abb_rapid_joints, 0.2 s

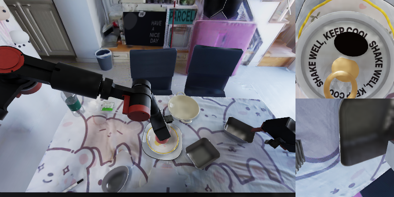R joints 33 47 -86 -103 67 3 -66, 399 -511 86, 42 16 -89, 56 73 39, 70. L joints -15 105 22 -82 -104 51 -19, 404 -67 129, 9 -29 -95, -96 -27 -1, 64. Torso joints 522. Base. Head 0 49. Camera 108 0 671, 66 0 -75, 0 -100 0
T_ROB_R: MoveAbsJ [33.3,46.7,-86.2,-103.1,66.5,2.8,-66.5], vmax, fine, tool0;
T_ROB_R: g_MoveTo 69.7;
T_ROB_L: MoveAbsJ [-15.4,105.1,22.0,-81.6,-103.6,50.8,-18.6], vmax, fine, tool0;
T_ROB_L: g_MoveTo 63.8;
Set_torso [522.4];
Set_base [0.0,0.0,0.0];
Set_head [0.0,48.7];

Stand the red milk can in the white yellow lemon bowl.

T_ROB_L: MoveAbsJ [-14.2,105.3,23.2,-81.5,-102.6,49.7,-18.5], vmax, fine, tool0;
T_ROB_L: g_MoveTo 56.7;
